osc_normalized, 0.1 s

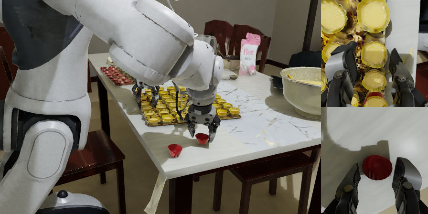R 362 -213 27, 20 27 -94, 79 -61 -1, 50. L 273 67 34, -4 -34 -94, -99 12 0, 43. Camera -46 -941 450, 32 87 -37, 94 -35 0

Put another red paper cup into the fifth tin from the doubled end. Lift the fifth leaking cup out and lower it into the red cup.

[0.000, 0.000, 0.000, 0.000, 0.000, 0.000, 0.42, 0.000, 0.000, 0.000, 0.000, 0.000, 0.000, 0.44]
